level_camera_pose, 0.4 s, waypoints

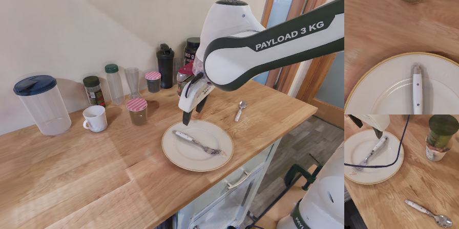R 65 376 496, -18 98 12, 57 0 82, 79. Camera 511, -1 60 80, 100 1 0
R516594374482598512557500582079

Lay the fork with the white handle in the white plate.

done
